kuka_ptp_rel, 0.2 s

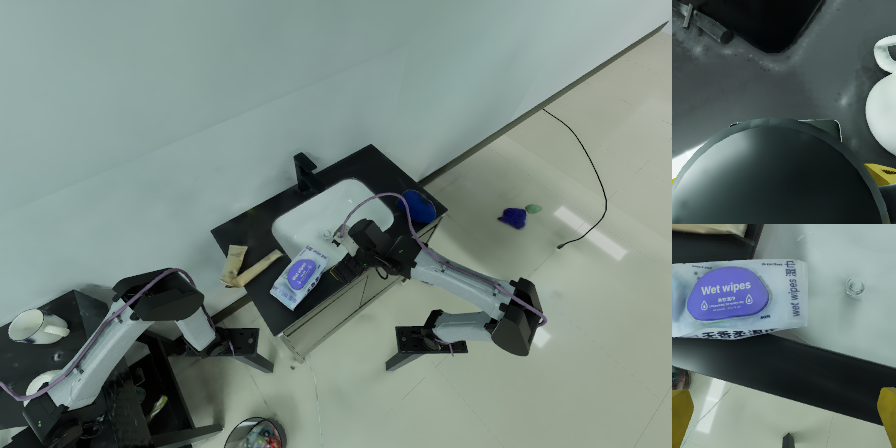R joints 53 71 57 -39 1 0, 200 -59 180, 38 47 -80, 79 -61 1, 94. L joints 143 78 60 -39 26 34, -225 582 175, -12 65 -75, 98 19 1, 71. Camera -166 -16 943, 53 -1 -85, -1 -100 1

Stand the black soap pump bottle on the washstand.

L: PTP_REL {A1 0.96, A2 -1.06, A3 2.06, A4 -3.39, A5 0.57, A6 0.93}
